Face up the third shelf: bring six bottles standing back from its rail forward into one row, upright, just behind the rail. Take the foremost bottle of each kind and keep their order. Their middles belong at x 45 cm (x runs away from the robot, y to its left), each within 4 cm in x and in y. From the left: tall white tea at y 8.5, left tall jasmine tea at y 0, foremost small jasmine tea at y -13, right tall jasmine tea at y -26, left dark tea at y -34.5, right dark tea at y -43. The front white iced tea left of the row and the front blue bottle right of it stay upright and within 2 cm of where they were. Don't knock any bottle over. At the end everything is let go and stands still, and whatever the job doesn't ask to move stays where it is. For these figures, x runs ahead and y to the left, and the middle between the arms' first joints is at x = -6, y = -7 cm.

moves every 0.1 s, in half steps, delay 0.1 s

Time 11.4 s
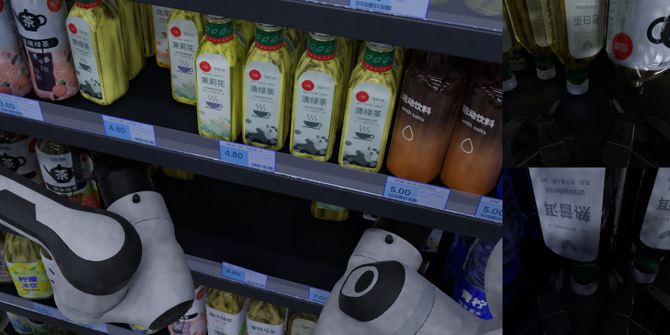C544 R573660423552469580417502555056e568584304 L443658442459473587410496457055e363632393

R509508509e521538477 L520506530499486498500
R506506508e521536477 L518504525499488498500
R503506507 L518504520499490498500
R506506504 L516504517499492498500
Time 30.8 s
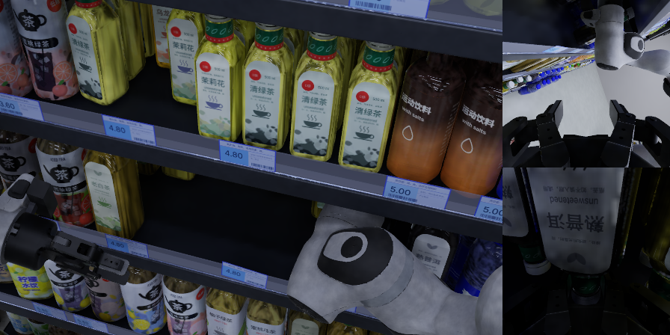C544 R559659442545469584412501548034e575610301 L456686385593529478518410459056e410554363

L492528464520524530500
L495522469517520523500
L496520471516520521500
L495522474515520524500
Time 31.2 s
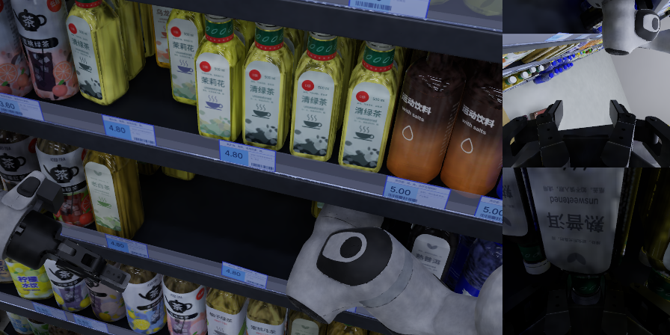C544 R559659441546469583412501548034e575610301 L456688382588540474524416451056e410550358

L492526473517522527500
L495522474516522526500
L497516479511516519500
L495512485506512513500
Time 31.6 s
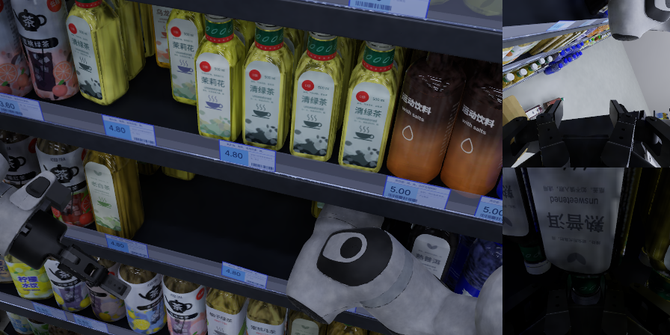C544 R559659441546469583412501548034e575610301 L456690380581550470528422444056e410548354

L492512488504508509500
L491514489503506507500
L491514491503506507500
L496512491502506505500
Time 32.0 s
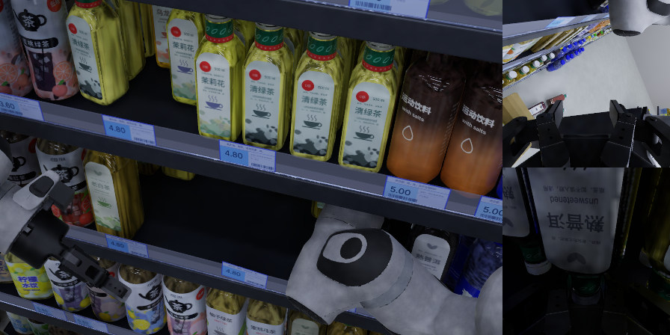C544 R559659441546469583412501548034e575610301 L455691379580552469529423443056e410547353

L499508494502504504500
L503504497
hold
hold
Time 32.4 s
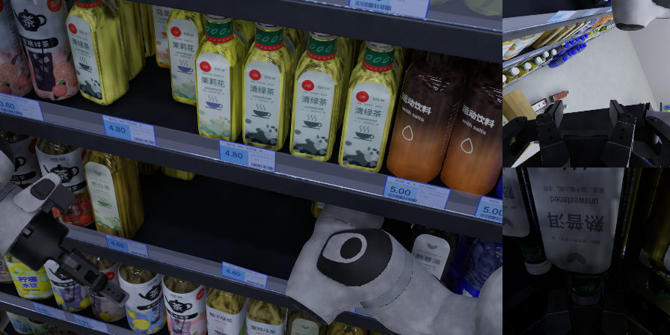C544 R559659441546469583412501548034e575610301 L455692378578554468529424442056e410547352

hold
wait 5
R492498488 L500506496509510511500
R486498474499502498490 L500514489517518523500
R477496449499506498490 L502516481523526531500
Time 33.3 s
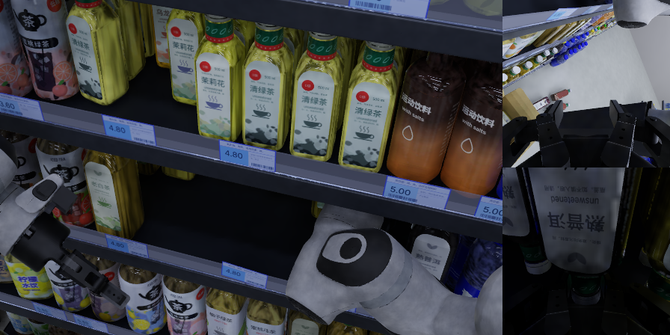C544 R558659441546469583413501549034e575610300 L454693378575558468530427439056e411547351

R473496427500510500490 L507512477524530538500
R469496408500508500490 L506508475522528538500
R470494400e506472447 L503506477519526537500
R474492409e504468452 L500504480516520530500
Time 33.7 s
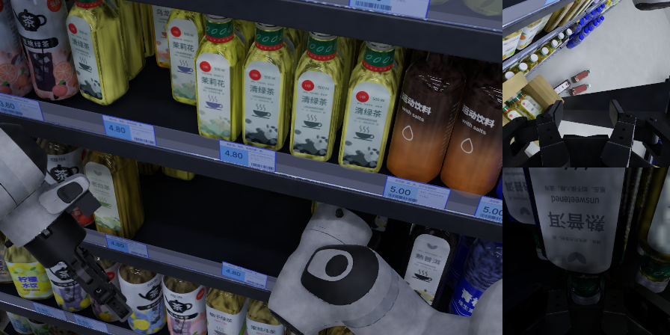C544 R554659430550469581415500553034e576609296 L455696376557575466533442425056e411544345

R472490409499494498490 L498504481516518530500
R470486410499490498490 L496506482515518533500
R473484422499488498490 L497506484512516527500
R473484422500486500490 L500506485514520531500
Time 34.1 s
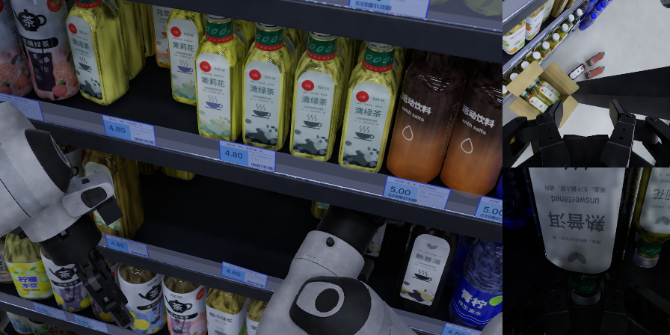C544 R551659418549470582414501552034e577606289 L456696375541586469532454417056e411542340

R471484421502482499490 L500508487518522534500
R473486431503480501490e485430458 L500510491521528537500
R474490439502480504490e484430465 L506510495523532536500
R480496456502484504490 L506510499522536534500
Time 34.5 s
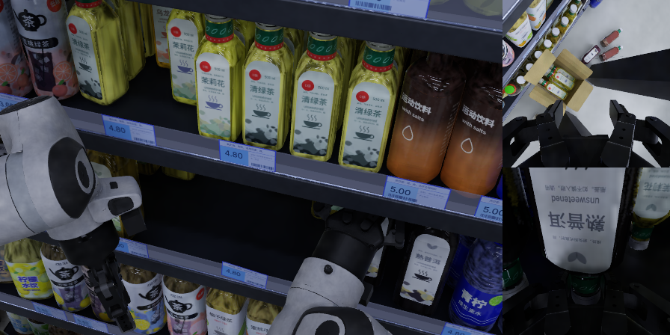C544 R547658408545470584412502547034e576600282 L456697375522594474526469409056e412542336

R484500470501486502490 L506510504521538532500
R489508485501488502490 L505508511520540530500
R494516492502490504490 L504508518522540529500
R497518497500492504490 L502508523522540529500
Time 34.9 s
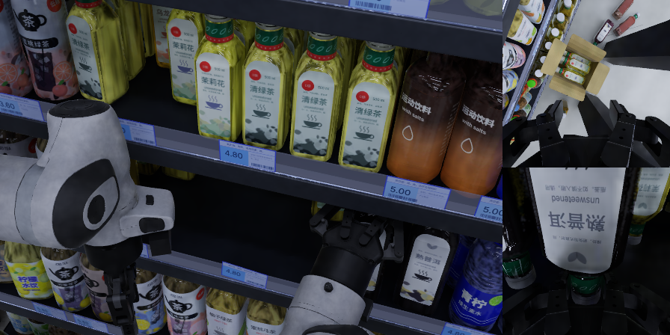C544 R546659404542471586410503544034e575596280 L458696376503599483508483402056e414542333

R496520502501494506490 L499510527523540531500
R497518503501494506490 L498508529523540531500
R497518503501494506490 L497508532524538533500
R497518503501494506490 L496504535525536537500
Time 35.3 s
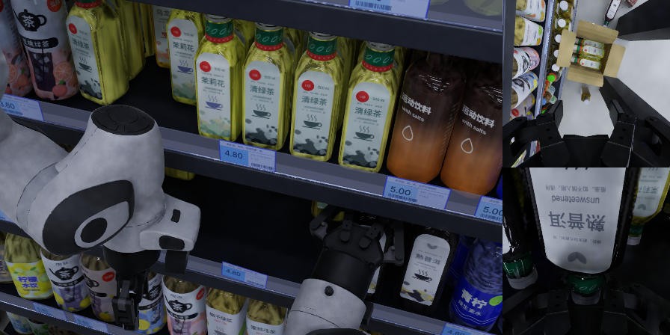C544 R546659403541471586410503544034e575596280 L460695378489599497487495401056e416542331

R497518503501494506490 L495500537529534540500
R497518503501494506490 L492492541532532541500
R498518505498494505490 L492486545534530542500
R498518505497496503490 L489480549538528540500
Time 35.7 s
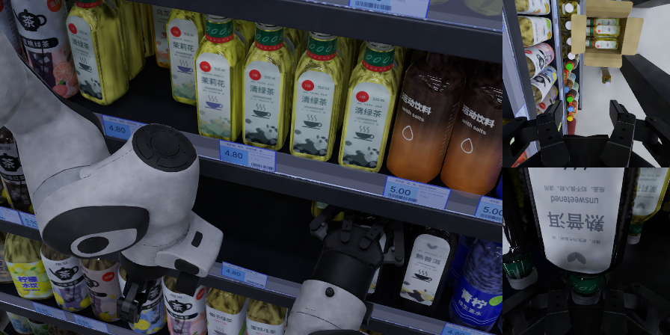C544 R546659403541470586410501543034e575596280 L461693381476596514468506405056e419543328

R496518506497496503490 L487474554541526541500
R495518504 L486470557542524540500
R496518502 L485468559544524539500
R496516500 L488466560546524538500
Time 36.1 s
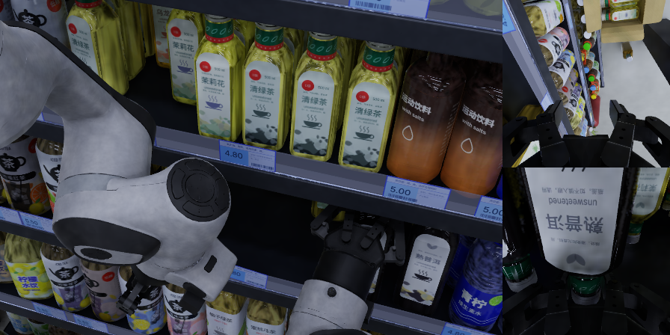C544 R546659404540470586409501542034e575596281 L461689385466587535452516414056e421543324

R496516500495498502490 L488466560548526538500e542520468
R496516500495498502490 L488464560550526537500e543522465
R496516500495498502490 L488462560550526537500
R495516498 L491462557550526537500
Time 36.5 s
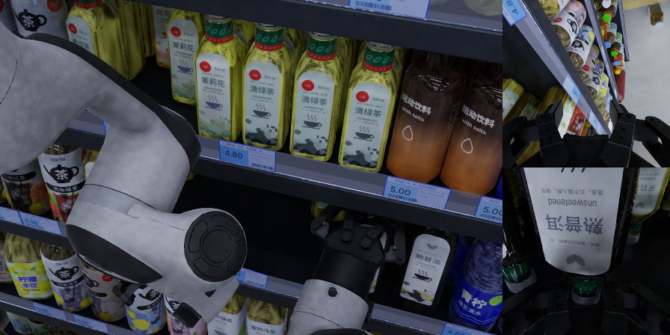C544 R546659404540470587409500542034e575596281 L460684391461573556437524426056e424544320

R495516498 L494460555550528537500
R497516497 L497460556550528537500
R497516499 L497458556551528536500
R497516499 L499454560551528536500
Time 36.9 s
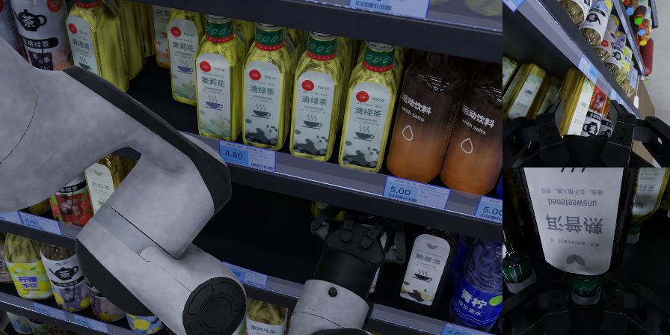C544 R546659404539470587409500541034e575595281 L460680395462555575422525442056e428547315

R497516499 L501452559552528533500
R497516499 L501452561552528533500
R497516499 L502450558552530533500
R497516499 L502450558554530532500
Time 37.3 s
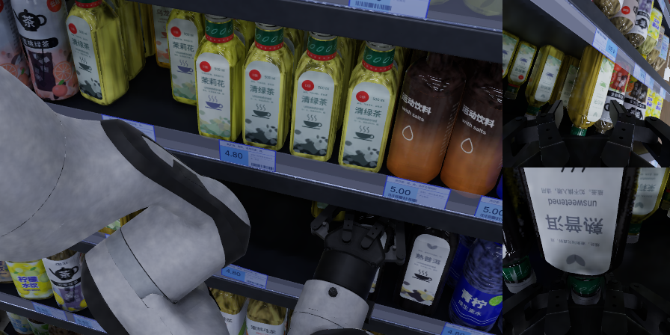C544 R546659404539470587409500541034e575595281 L461675401469534589411523460056e434551309

R497516499 L500450557554530532500
R497516499 L498450554554530532500e563566445
R497516499e503512492 L497450552553530531500e561570446
R497516499e503512492 L497460541541522523500
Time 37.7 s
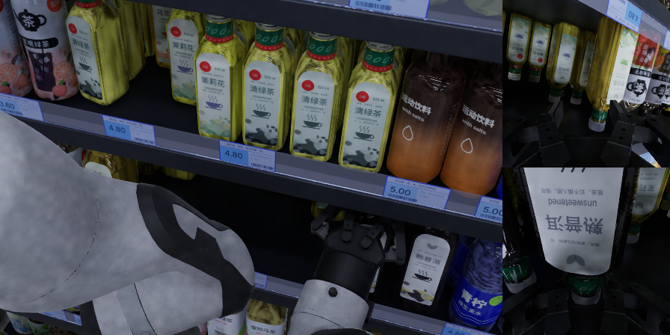C544 R546659404539470587409500541034e575595281 L462670407480511597404516479056e440557304

R497516499 L501464535540520521500
R497516497 L503464531538520520500
R497516497495502502490 L504462529538520520500
R497516497495502502490 L502468523531516515500
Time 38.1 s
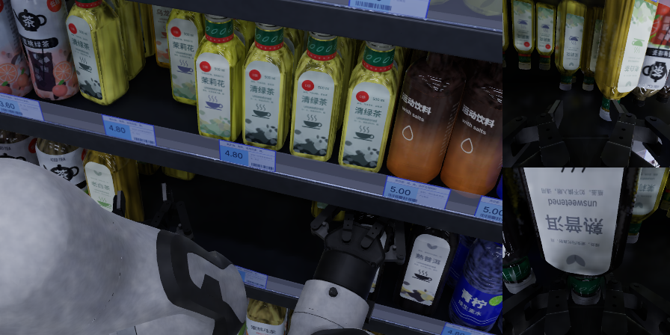C544 R546659404539470587409501541034e575595281 L462667411489497599401509489056e445562300

R497516497495502502490 L501470522531516515500
R497516497495502502490 L504468523531516515500
R497516497495502502490 L504466523533518516500
R497516497495502502490 L504466524535518515500
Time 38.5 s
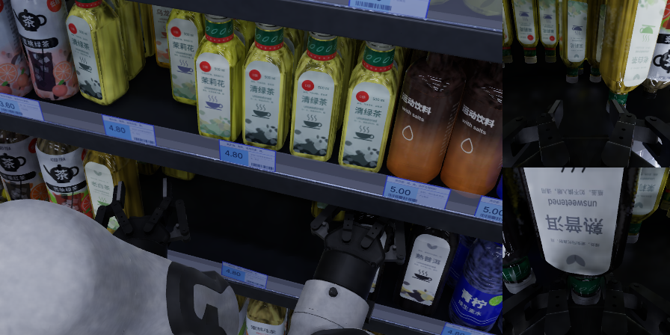C544 R546659404539470587409501541034e575595281 L462666413495488599400503496056e448568297

R497516497495502502490 L504470518530516513500
R497516497495502502490 L506474513524512509500
R497516497495502502490 L508476507518510505500
R497516497495502502490 L509476505517508503500
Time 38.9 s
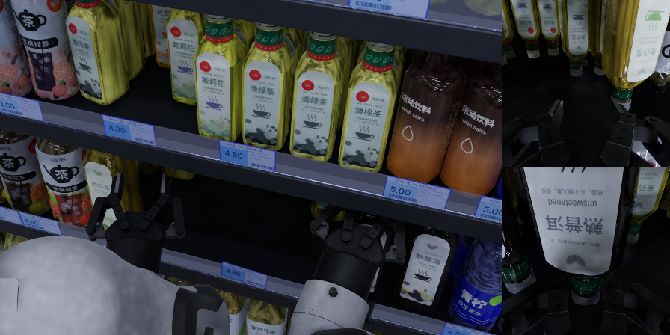C544 R546659404539470587409501541034e575595281 L461665415500482598400499500056e451572295

R497516497495502502490 L509476505514506502500
R497516497495502502490 L507476506514504502500
R497516497495502502490 L504482505512504501500
R497516497495502502490 L504488505509502500500
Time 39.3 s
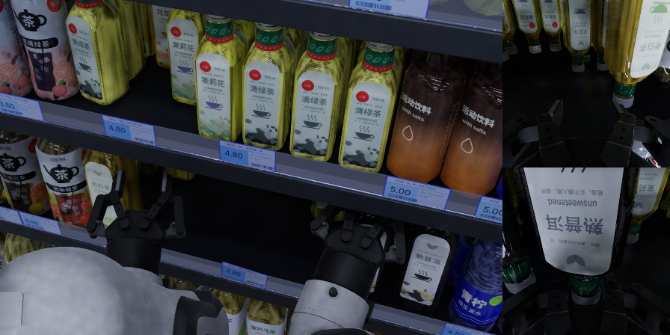C544 R546659404539470587409501541034e575595281 L462663415502477597400498502056e452574294

R497516497495502502490 L504492505
R497516497495502502490 L502496505
R497516497495502502490 L502498504
R497516497495502502490
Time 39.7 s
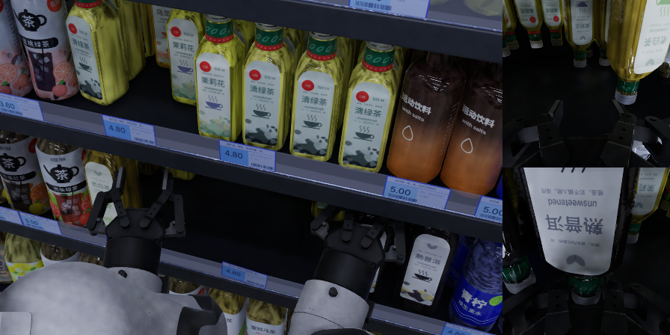C544 R546659404539470587409501541034e575595281 L462662415504475597400498503056e453575293

R497516497495502502490
R497516497495502502490
R497516497495502502490
R497516497495502502490 L496502500
R497516497495502502490 L496502500
R497516497495502502490 L497502499
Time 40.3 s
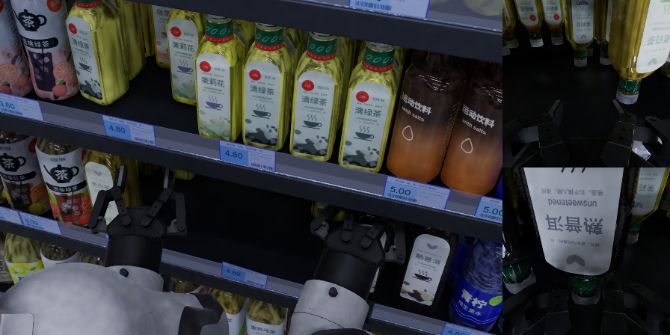C544 R546659404539470587409501541034e575595281 L462662415503474597400498503056e453576293

R497516497495502502490
R497516497495502502490
R497516497495502502490
R497516497495502502490
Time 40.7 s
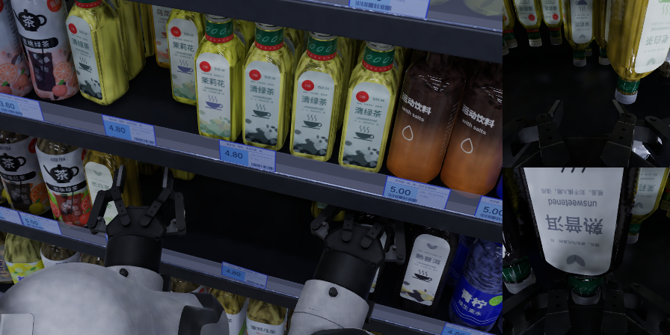C544 R546659404539470587409501541034e575595281 L462662415503474597400499503056e453576293

R497516497495502502490
R497516497495502502490
R497516497495502502490
R497516497495502502490
R497516497495502502490 Le498510477
R497516497495502502490 Le498528452
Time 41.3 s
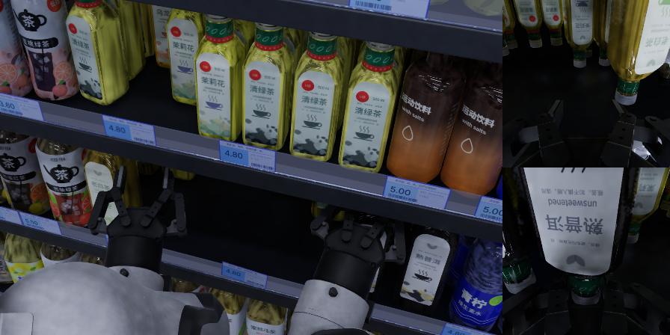C544 R546659404539470587409501541034e575595281 L462662415502475597400499502056e452576292

R497516497495502502490
R497516497495502502490 L502496499
R497516497495502502490 L498500501504504505500
R497516497495502502490 L493502503
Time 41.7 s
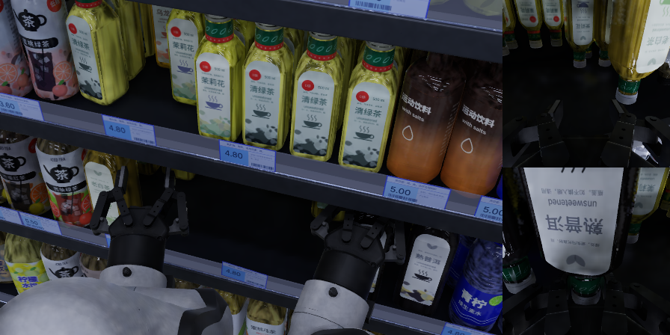C544 R546659404539470587409501541034e575595281 L463662415502476597400499502056e452577289

R497516497495502502490 L491502504
R497516497495502502490 L495500502
R497516497495502502490
R497516497495502502490
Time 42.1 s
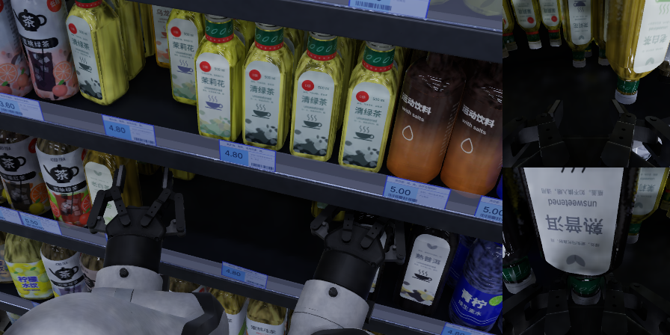C544 R546659404539470587409501541034e575595281 L462662416503475597400496502056e453580287

R497516497495502502490
R497516497495502502490
R497516497495502502490
R497516497495502502490
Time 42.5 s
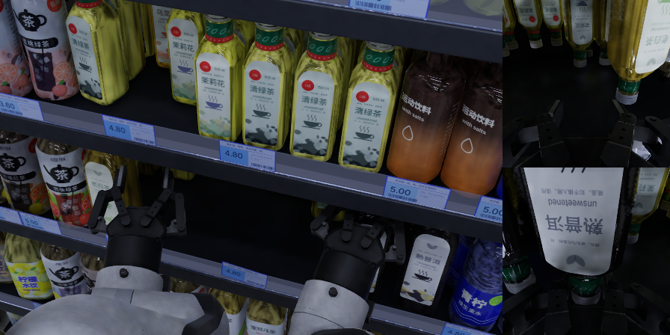C544 R546659404539470587409501541034e575595281 L462662415503475597400498503056e453580287

R497516497495502502490
R497510497496502502522
R497506499498502501522
R497500499498502501522
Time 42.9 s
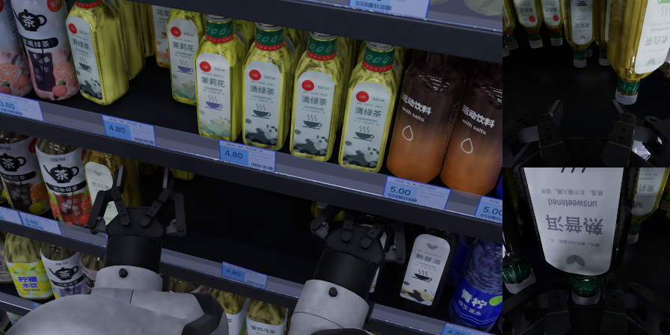C544 R545660404539470587409501541040e575595281 L462662415503475597400498503056e453580287

R501492497500502500516
R501486488502504499507
R499486478
R492484458
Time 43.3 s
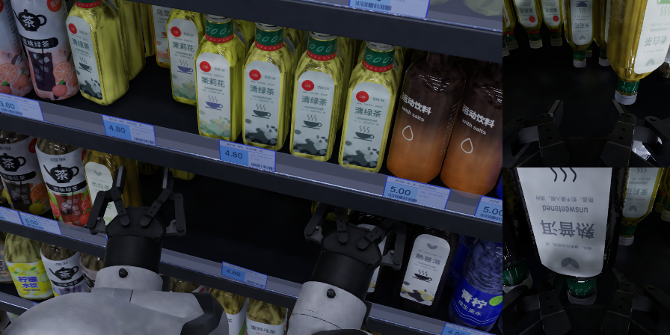C544 R544660404537471588408500539056e575595281 L462662415503475597400498503056e452579287

R487486438502506499500
R491484416500508500500
R493482402499508498500
R514480399499508498500
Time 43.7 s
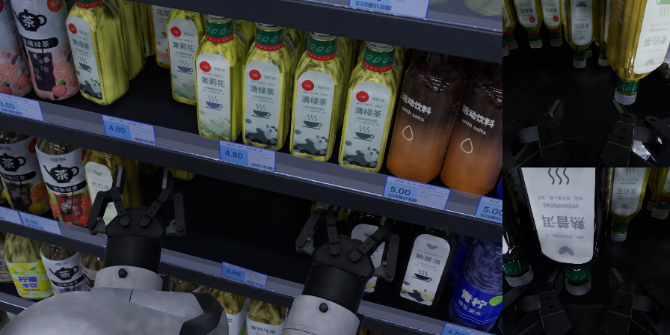C544 R540661397536471589407499537056e574594277 L462662415503476597400499503056e452579287

R535480403498508496500
R566484413499506498500
R584486424
R592490432497500497500
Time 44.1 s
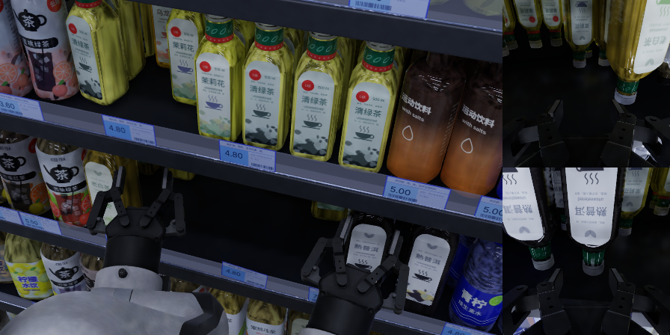C544 R545661385537472588408498539056e571588269 L462662415503476597400499503056e452579287

R590494442e449408464
R587494449496498495500
R586496457497496497500 L511500519500492500500
R584498462497496497500 L519500537498484501500
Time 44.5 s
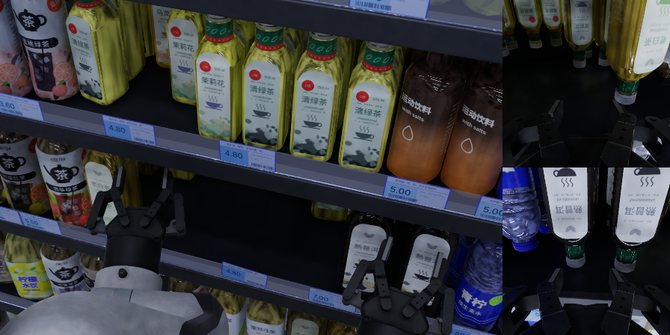C544 R558662378536474590407499537056e566578264 L462662415503476597400498502056e453579288

R586500463497496497500 L532502565501474502500
R587500460 L540502587503466501500
R575500466497500497500 L539506586504468500500
R550496475 L538510593510468502500
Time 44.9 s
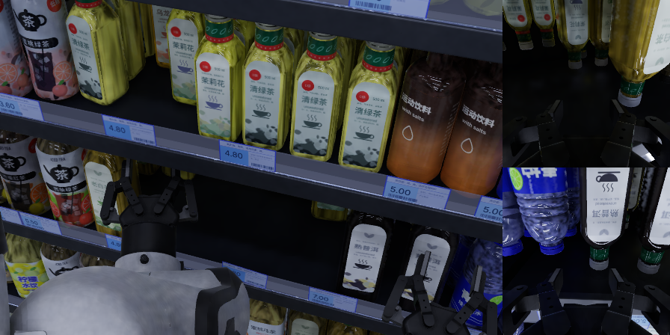C544 R569663373533476591406499534056e562572264 L465660423490475596401498489056e456580294

R526494486 L534514594515470504500
R509492491 L533520588519474507500
R504492494 L534518590524484509500
R504492494 L535516592529492511500
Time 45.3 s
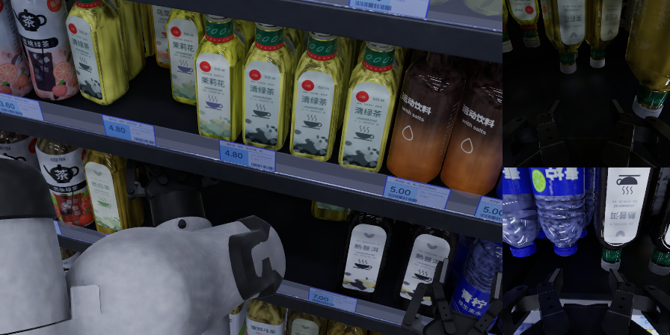C544 R572664372533477592406500534056e560570263 L468659437476470592403498474056e461588304

R504492494 L534514590532498512500
R504492494 L531510587528510509500
R504492494 L529506579523518507500
R503492497 L530500570520524504500
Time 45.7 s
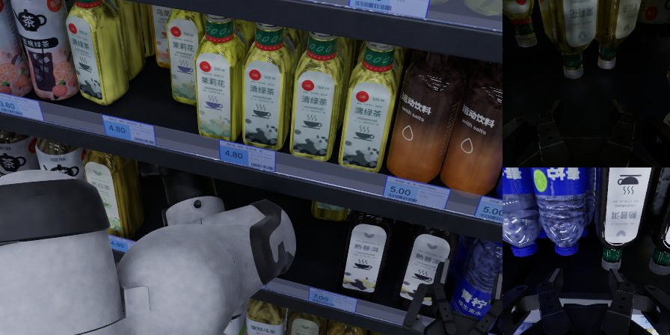C544 R573663372533476591406500534056e560570263 L470659449477459588403497474056e466599311

R500494500 L528498551514522502500
R496496502 L522500543509522500500
R495498502 L515502537504520500500
L509504535502520499500
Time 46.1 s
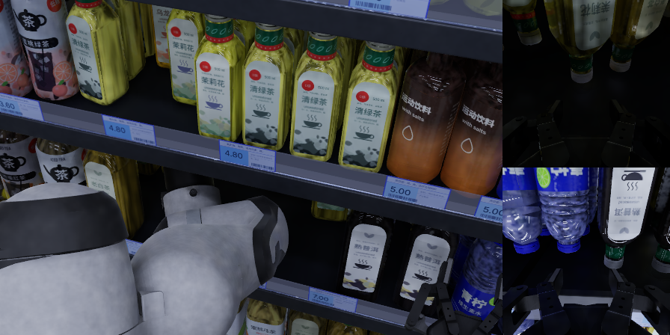C544 R573663372534476591406500535056e560570262 L471658455485454588402497481056e467604314

L504506533499518498500
L502506528499516498500
L497508523499514498500
L493508519499512498500
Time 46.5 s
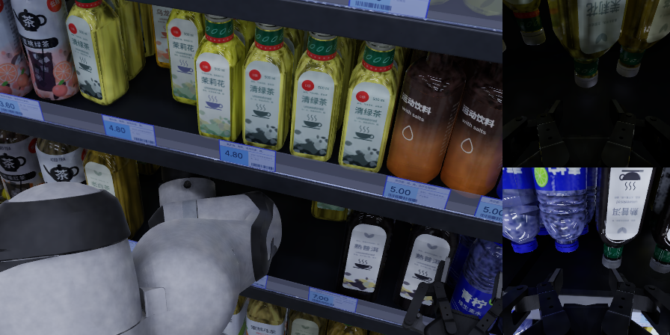C544 R572662372534476591406501535056e560570262 L471657459489455588401497486056e467605315

L490508518497512499500
L493508514498510501500
L497508512498510501500
L501508508500508500500
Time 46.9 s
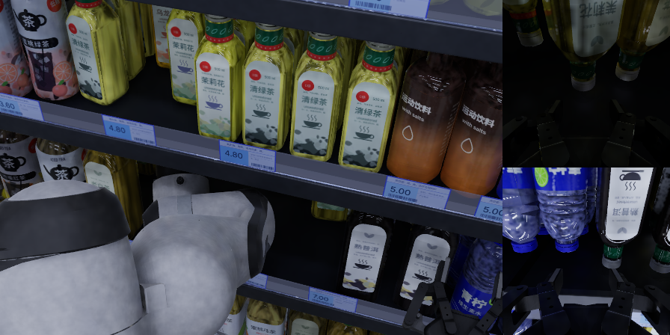C544 R572662372534476591406501535056e560570262 L469657460490455589401497488056e467605316

L505510506500508500500
L505510506500508500500
L505510506500508500500
L505508506500506500500
